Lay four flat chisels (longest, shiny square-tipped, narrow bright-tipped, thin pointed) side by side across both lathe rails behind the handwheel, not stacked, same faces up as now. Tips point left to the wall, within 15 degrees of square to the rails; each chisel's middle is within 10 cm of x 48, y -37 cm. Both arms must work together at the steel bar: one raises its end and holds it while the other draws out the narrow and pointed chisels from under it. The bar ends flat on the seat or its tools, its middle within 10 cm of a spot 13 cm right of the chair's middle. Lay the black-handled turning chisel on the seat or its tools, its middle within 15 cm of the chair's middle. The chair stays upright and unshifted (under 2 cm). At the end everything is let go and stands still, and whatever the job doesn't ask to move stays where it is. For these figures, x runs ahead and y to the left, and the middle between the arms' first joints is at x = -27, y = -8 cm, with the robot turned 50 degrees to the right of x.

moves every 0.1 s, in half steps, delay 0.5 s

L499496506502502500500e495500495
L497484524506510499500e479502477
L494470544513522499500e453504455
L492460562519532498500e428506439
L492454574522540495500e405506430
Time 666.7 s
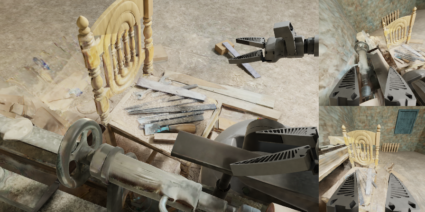C550 R569677464414536535537499593119e712626387 L538614315425561527557537574119e669590264

L490456580523544491500e379500428
L490466582520546486500e361496434
L490480582517546481500e345490449
L488500581512546476500e338484466
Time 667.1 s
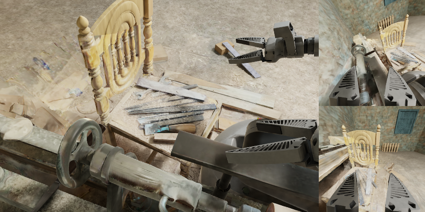C550 R569677464414536535537499593119e712626387 L537611321429559539564531570119e663590259

L487518577506542473500e339478486
L488532573498538473500e345472504
L489542565494534474500e358468519
L494546556489528475500e378468530
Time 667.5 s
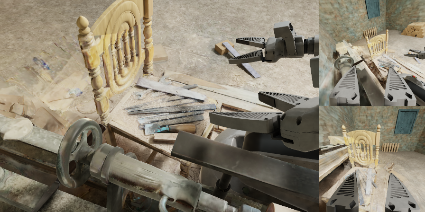C550 R569677464414536535537499593119e712626387 L535604336450557566585515551119e639590246

L494544544488520481500e402472533
L497536532489514485500e430478529
L498520518494508492500e459486519
L500508508497504497500e482494508
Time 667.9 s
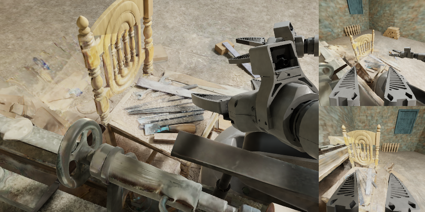C550 R569677464414536535537499593119e712626387 L532609348479561577596497529119e611587243

hold
hold
hold
hold
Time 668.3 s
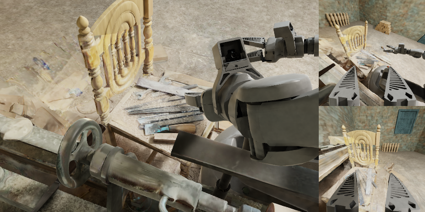C550 R569677464414536535537499593119e712626387 L531619357501568573598484514119e591581248

L498500500e498500500
L496500501500502502500e498502502
L491500502501502506500e498504500
L486498507500504510500e498504500
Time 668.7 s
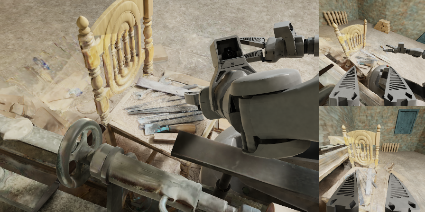C550 R569677464414536535537499593119e712626387 L531619358502569572598483513119e589581249

L482500508499506514500e498506502
L481500512500508518500e496508501
L480494516501510521500e496510501
L474494517501512523500e493510503
L471492518498512526500e491510502
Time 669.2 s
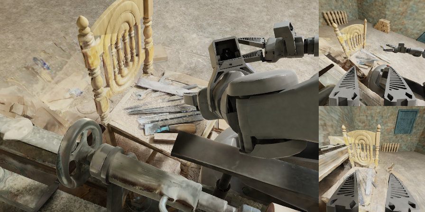C550 R569677464414536535537499593119e712626387 L530620358502569572598485512119e588581250

L473490521498514528500e491510504
L472486523499516531500e489510504
L474484525499518533500e489512504
L475484527496520534500e487510505
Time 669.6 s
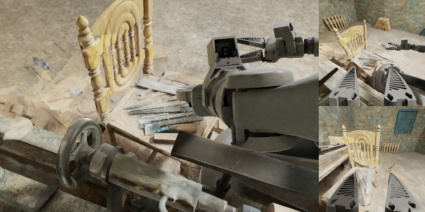C550 R569677464414536535537499593119e712626387 L525622360498570571600496507119e587583250

L475480529496522536500e485508505
L477478530496524538500e484508507
L479478530496524538500e482506506
L483478531494526538500e482504506
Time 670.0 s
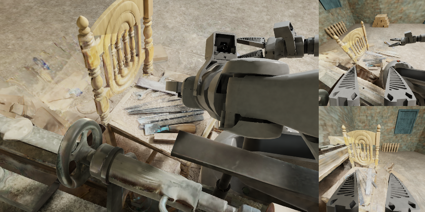C550 R569677464414536535537499593119e712626387 L519623363492571570599513498119e585585251

L485480531492528537500e480502508
L487472532491528541500e480500508
L489468530490528543500e482498506
L493476529489530541500e482496506
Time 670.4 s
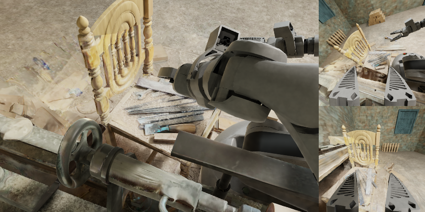C550 R569677464414536535537499593119e712626387 L514623368486571569592535483119e581587252

L496480528487530538500e480492508
L497476524487530538500e482490508
L499474522487530540500e484488507
L502482519483530537500e484486507
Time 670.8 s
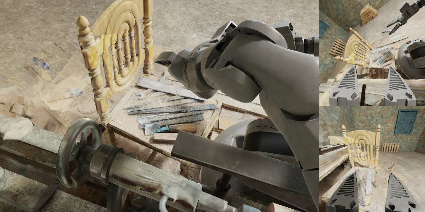C550 R569677464414536535537499593119e712626387 L511623374481572566576553464119e577587254

L505488515482530535500e484484507
L499474512483530539500e488482506
L502482509483530537500e491484504
L503484507482528535500e491482504
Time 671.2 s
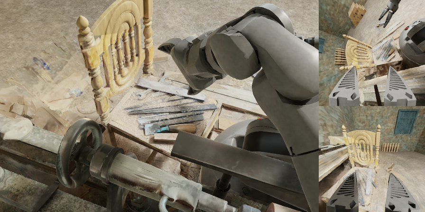C550 R569677464414536535537499593119e712626387 L509622378476574563552565445119e573586255

L503494503481526531500e488480506
L502482500483524531500e493480503
L503486497481524529500e495480503
L503490497482522527500e496480501
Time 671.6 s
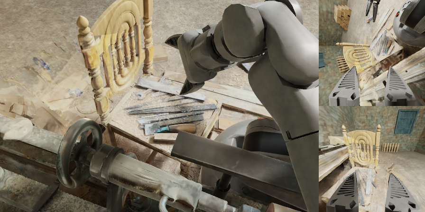C550 R569677464414536535537499593119e712626387 L509622380471575559524565428119e569583257

L499482496484520527500e500482500
L499486494484518525500e502484500
L502490492487518524500e502486498
L502492492487516520500e504488499
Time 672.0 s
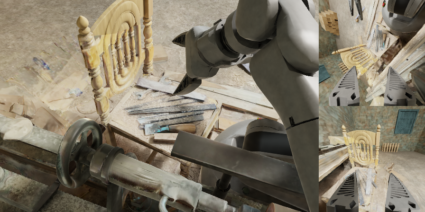C550 R569677464414536535537499593119e712626387 L509623380466577554502558419119e568580258

L502500492487512513500e500488500
L499490496491510514500e500490500
L499488496493510513500e502492498
L503498497494508509500e502494498
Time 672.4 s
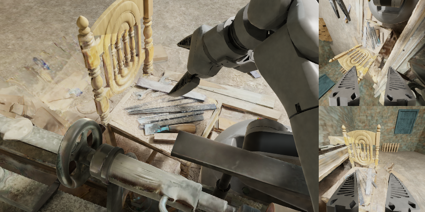C550 R569677464414536535537499593119e712626387 L509623378460577549480544413119e566576258

L502496498497504505500e500496500
Le500498500
hold
hold
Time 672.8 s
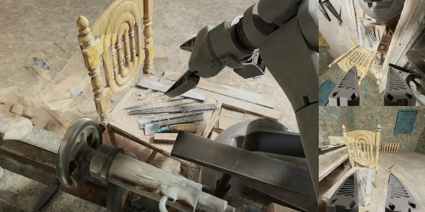C550 R569677464414536535537499593119e712626387 L508623377456577546470536412119e567574258

L504504501
hold
hold
hold
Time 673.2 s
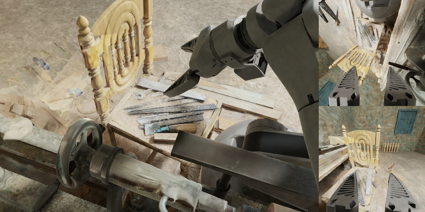C550 R569677464414536535537499593119e712626387 L508622376454576545467533412119e567574258

hold
L497500503500500498500e495500503
L491502514504496493500e481500510
L480506526509488486500e467498519
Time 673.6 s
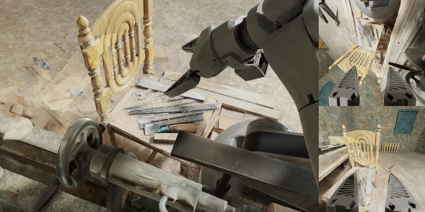C550 R569677464414536535537499593119e712626387 L509622376455577545466532412119e567574258

L469514538511482478500e452496530
L458522548512476472500e437494543
L449534552509470469500e430490556
L444556549504464466500e425486571
L439572544499458467500e426484584
L436588531492454470500e430480593
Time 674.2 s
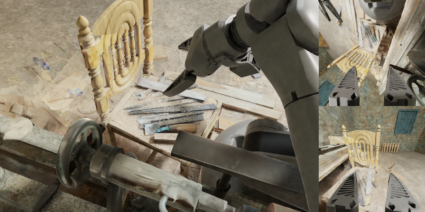C550 R569677464414536535537499593119e712626387 L507625380459579546473537411119e562574261

L432602511483450474500e436476604
L427604488477446483500e446474613
L424598463471444491500e458472616
L416582438467442501500e469472618
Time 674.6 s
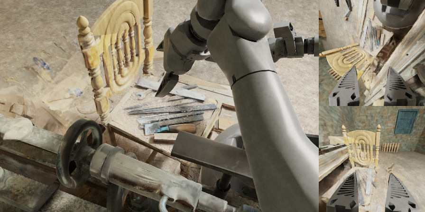C550 R569677464414536535537499593119e712626387 L497637388468586540504544410119e548572273

L409558420467442511500e480474615
L406528407469446520500e492476607
L407498401470450526500e501476597
L410470406473456531500e507480588
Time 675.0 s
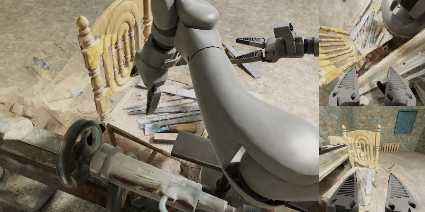C550 R569677464414536535537499593119e712626387 L485657388473594521538530413119e537569291

L420454418478462532500e510484574
L433446434483470529500e511486560
L451450454488478524500e511490543
L473466475495486515500e506494526
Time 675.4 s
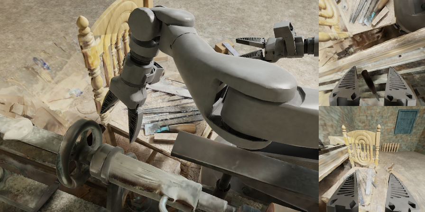C550 R569677464414536535537499593119e712626387 L465673367466592481573513433119e532564315

L490484492499494506500e504496509
L498494498
hold
hold
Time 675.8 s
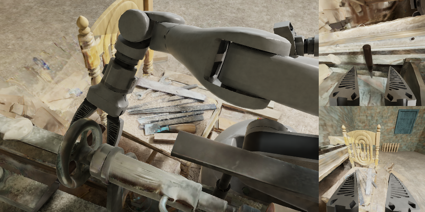C550 R569677464414536535537499593119e712626387 L452667351457581459584518449119e534561329

hold
L498510500500498500472
L494520501500498500472
L494526501500498500488
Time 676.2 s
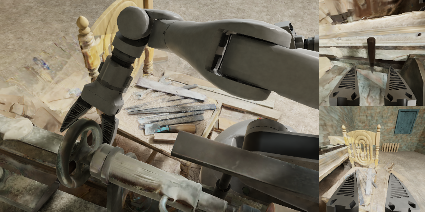C550 R569677464414536535537499593119e712626387 L448662348454577455585523452119e535561332

L494524501e505500526
L493520503e510494529
L488504510501502504472
L490508508502502502472
L496514501500500500488
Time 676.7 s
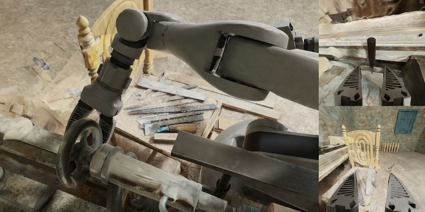C550 R569677464414536535537499593119e712626387 L448664348455577454586522453089e534562333

L496514501e508498526
L495514503e511496531
L490500510
L494502507
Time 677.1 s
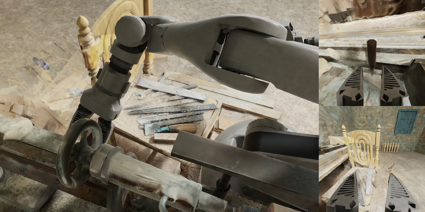C550 R569677464414536535537499593119e712626387 L446668348455577455586523454066e535562337

L495508503
L496510501500498500500e506502520
L498510502e507500522
L494500509
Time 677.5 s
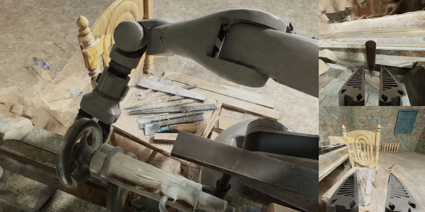C550 R569677464414536535537499593119e712626387 L446671347455577454586522454061e536562340

L494502507500502500487
L495506503500500500487
L498510502500500500494
L498510502
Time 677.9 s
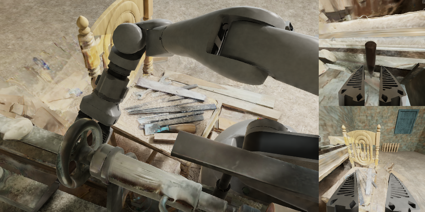C550 R569677464414536535537499593119e712626387 L446673347456577454587522455061e536563342

L498510502e507500514
L496510501e507498516
L492502508
L495500505
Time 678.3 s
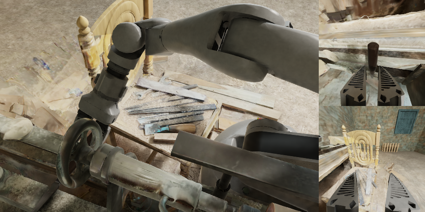C550 R569677464414536535537499593119e712626387 L445673348456577454586523455047e537563344

hold
hold
hold
hold
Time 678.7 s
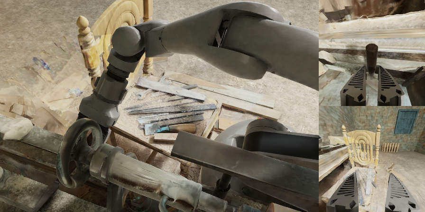C550 R569677464414536535537499593119e712626387 L444675348456577453586522455047e537564346

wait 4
L500502500500500500460
L500500500500500500460
L500500500500500500469
L500500500500500500470
L500500500500500500470
L504472519501506504490
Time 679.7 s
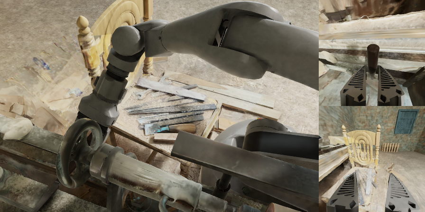C550 R569677464414536535537499593119e712626387 L444675348456577454586523455039e538564347

L507444541501512506490
L500432555501522515490
L492434562500530518490
L492440562500534520490
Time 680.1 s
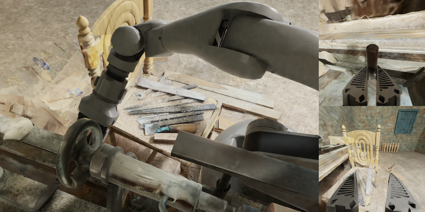C550 R569677464414536535537499593119e712626387 L444675348456577454586523455031e538564346

L490442561501534521490
L491444559502534519490
L491444559501534521490
L491444559501534521490
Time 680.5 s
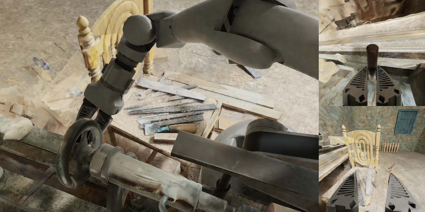C550 R569677464414536535537499593119e712626387 L445667357446574460579527445031e540557345

L491446557500534520490
L493448552500530518490
L493452548500528516490
L494468527502516511490
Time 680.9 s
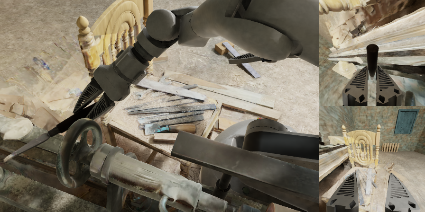C550 R569677464414536535537499593119e712626387 L443657370429566476558537427031e543549341

L498484508
L498492502
L497490503
L497490503
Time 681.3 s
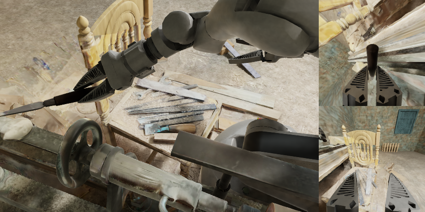C550 R569677464414536535537499593119e712626387 L442648381418556494535542416031e545545337

L496492501
L498492502
L498496502
hold
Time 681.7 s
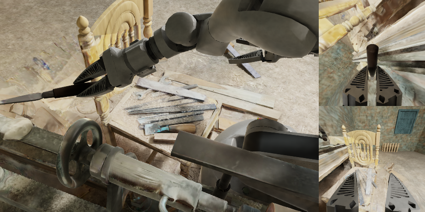C550 R569677464414536535537499593119e712626387 L442646383416554498530544415031e545543335

hold
hold
L508522510497502497490e496510509
L533582534490510490490e482536527
L575664560482520480490e467572548
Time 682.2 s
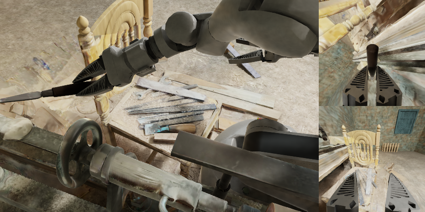C550 R569677464414536535537499593119e712626387 L442645383416554499529544415031e545544336

L624736579474530470490e461608565
L671778588471538463490e463634574
L622682550481524473490e480588545
L646678543484524472490e488594542
L691704561482534469490e495622550
L654656535485524474490e500590537
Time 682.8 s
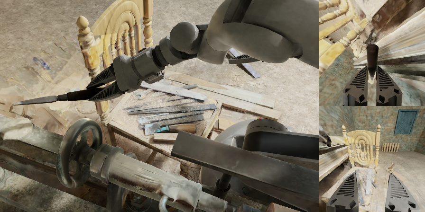C550 R569677464414536535537499593119e712626387 L447659390418558501525538411031e542550340

L649630523489520477490e506580530
L654620528491522477490e512584529
L640602517490518479490e511568523
L565546504496508491490e506532510
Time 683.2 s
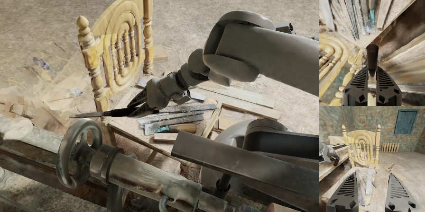C550 R569677464414536535537499593119e712626387 L478704407434574509508519402031e538573352

L519514498
L505504497
L505504497
L505504497
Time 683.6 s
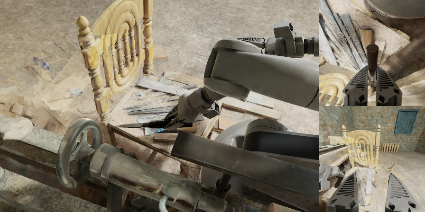C550 R569677464414536535537499593119e712626387 L508730413448584513495512401031e538590358

L503504497
L503502497
hold
hold
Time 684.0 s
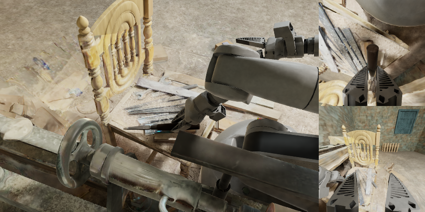C550 R569677464414536535537499593119e712626387 L513733414450586513493511401031e539593360

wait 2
L500504500
L500508500
L500508500
L502508502
L500506502
L500506502
L500508502
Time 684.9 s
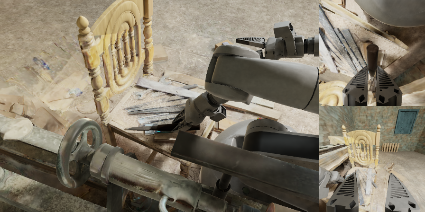C550 R569677464414536535537499593119e712626387 L513734413450586513493511401031e539593360

L502508502
L502508502
L500508502
L500508502
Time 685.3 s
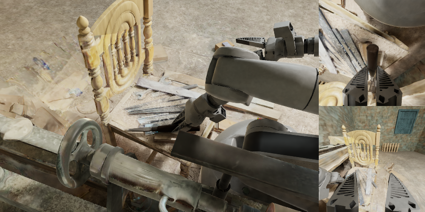C550 R569677464414536535537499593119e712626387 L513735413450586513493511401031e539595360

L500508502
L502508502
L502510500
L502510500
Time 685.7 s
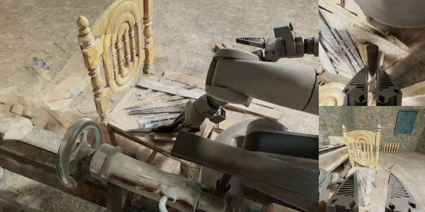C550 R569677464414536535537499593119e712626387 L513737413450586513493511401031e539596360

L502510498
L502510498
L500500500
L500500500
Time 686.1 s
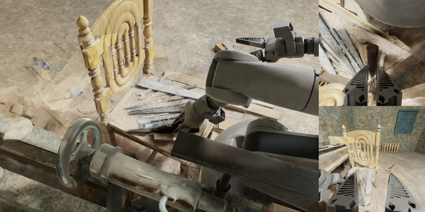C550 R569677464414536535537499593119e712626387 L513738414450586513493511401031e540597360

L500500498
L500498498
hold
hold
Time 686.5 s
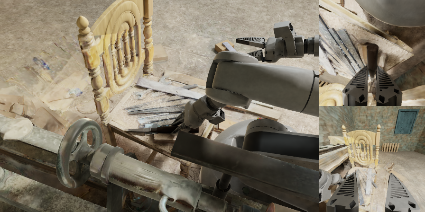C550 R569677464414536535537499593119e712626387 L513739414450585513493511401031e540598360

hold
L500498498500500500514
L500498498500500500512
L500500500500500500511
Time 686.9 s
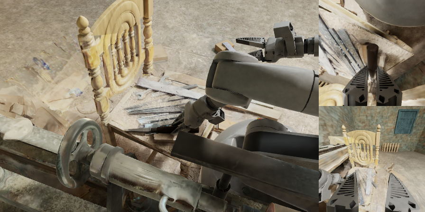C550 R569677464414536535537499593119e712626387 L513739414450586513493511401031e540598360

hold
hold
hold
hold
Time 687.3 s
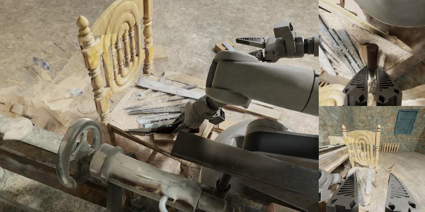C550 R569677464414536535537499593119e712626387 L513739414450586513493511401035e540597360

L500478500
L500458500
L500438510500498498500
L500428518497496493500
L502438527497496487493
L501454531497496485493
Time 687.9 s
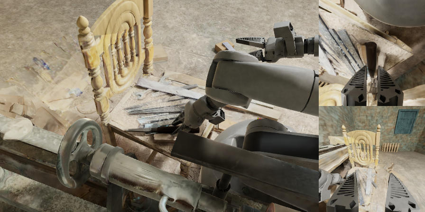C550 R569677464414536535537499593119e712626387 L513738414450586513492511401040e539596360

L496476518497498493500
L497492505
hold
hold
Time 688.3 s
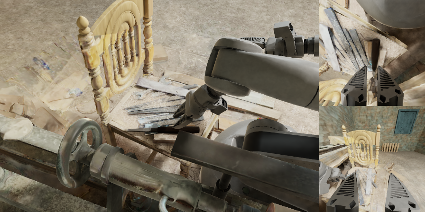C550 R569677464414536535537499593119e712626387 L515727417454588512495511401039e538588359

hold
hold
L499502506e500504500
L500508529502500498500e501516504
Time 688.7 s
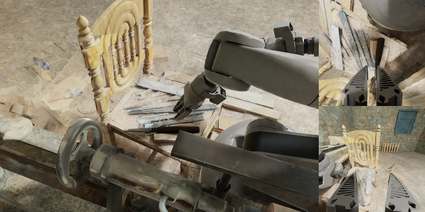C550 R569677464414536535537499593119e712626387 L515722420458590510497510401033e538583358

L505516559507502495500e504534511
L508526576508502494500e507552516
L506532581508500494500e510566519
L506540575506496493500e516576522
L505548561504494493500e520578521
L503552544500492492500e524576520
